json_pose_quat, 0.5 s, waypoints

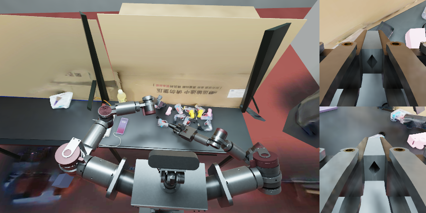R 382 -26 97, 53 69 -49, 80 -61 1, 0. L 587 54 62, 46 -24 -85, -47 -88 -1, 0. Camera -153 43 1222, 52 2 -85, 6 -100 2
{"right": {"position": [0.382, -0.026, 0.097], "rotation": [0.220, -0.772, -0.386, -0.456], "gripper": 0.000}, "left": {"position": [0.587, 0.054, 0.062], "rotation": [0.062, 0.934, -0.233, 0.262], "gripper": 0.000}}

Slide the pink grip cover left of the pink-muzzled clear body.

{"right": {"position": [0.382, -0.025, 0.097], "rotation": [0.224, -0.764, -0.383, -0.469]}, "left": {"position": [0.587, 0.054, 0.050], "rotation": [0.061, 0.934, -0.235, 0.261]}}
